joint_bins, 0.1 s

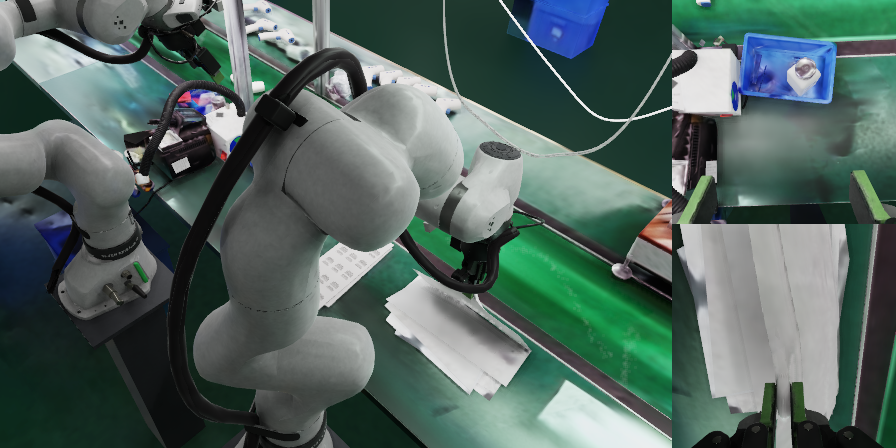R joints 40 -4 -45 -145 -10 141 -85, 447 -356 146, -3 -6 -100, 100 -2 -3, 9. L joints 4 -62 6 -161 1 126 11, 346 351 391, 45 -1 -89, -2 -100 0, 85. Camera -255 -660 1040, 50 50 -71, 71 -71 1

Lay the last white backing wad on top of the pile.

124 133 130 119 129 141 126 1 128 128 128 128 128 128 128 255
